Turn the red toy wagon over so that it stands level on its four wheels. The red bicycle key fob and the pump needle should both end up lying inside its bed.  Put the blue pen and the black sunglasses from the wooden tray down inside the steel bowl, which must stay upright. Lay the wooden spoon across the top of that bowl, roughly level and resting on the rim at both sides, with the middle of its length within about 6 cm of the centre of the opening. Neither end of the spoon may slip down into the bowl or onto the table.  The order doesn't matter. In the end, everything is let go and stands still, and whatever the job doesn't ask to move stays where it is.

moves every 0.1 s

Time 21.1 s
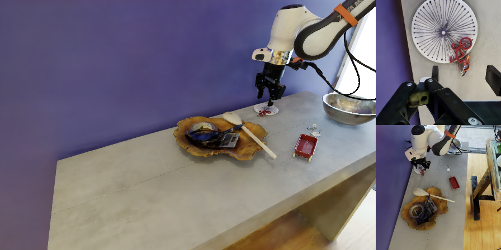C533 R578595440495599510537511408063e658463377

hold
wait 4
R501509499
R501517497
R501522497
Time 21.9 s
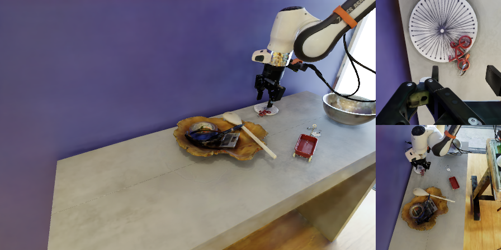C533 R577597440494599509538510408063e658464378

R501523499500499499500
R501521502
R500517504
R500513506503499499500
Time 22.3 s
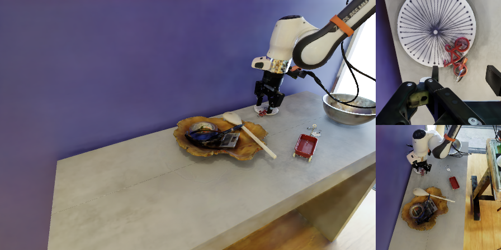C533 R578603438493600506537508408063e657467380

R500512507503499499500
R500511507503499498500
R500509506503499498500
R500507506504499498500
